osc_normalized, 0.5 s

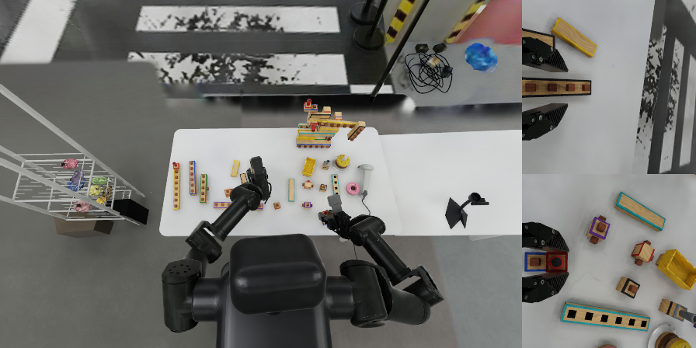R 339 -293 43, 44 11 -89, 26 -97 1, 30. L 576 50 66, 69 14 -71, 20 -98 0, 48. Camera 47 22 1337, 37 0 -93, -2 -100 -1

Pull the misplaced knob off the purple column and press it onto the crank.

[-0.018, -0.002, -0.044, -0.004, 0.020, -0.002, 1.00, 0.000, 0.000, 0.000, 0.000, 0.000, 0.000, 0.07]
